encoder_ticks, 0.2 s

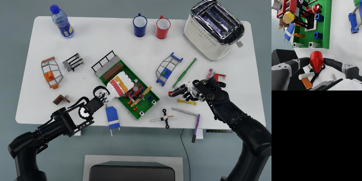R joints 99 -24 -43 67 29 4 -35, 453 -164 98, -12 74 -66, 59 -48 -65, 21, tips -8 110 204, -9 155 207, -16 119 145, -37 123 145, -55 128 144. L joints -53 22 -12 -75 128 15 9, 479 25 112, 33 -31 -89, 61 -66 45, 43, tips -16 113 185, -12 184 187, 1 134 131, 21 141 129, 39 150 128. Camera 182 -12 1023, 29 1 -96, 4 -100 0
3173,1780,1554,2810,2379,2093,1647,21,-8,110,204,-9,155,207,-16,119,145,-37,123,145,-55,128,144,1443,2297,1914,1189,3507,2221,2150,43,-16,113,185,-12,184,187,1,134,131,21,141,129,39,150,128

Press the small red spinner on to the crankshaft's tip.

3162,1756,1578,2837,2457,2066,1643,0,-8,110,204,-9,155,207,-16,119,145,-37,123,145,-55,128,144,1443,2297,1914,1189,3507,2221,2150,0,-16,112,186,-12,183,187,1,134,131,21,141,129,39,150,128
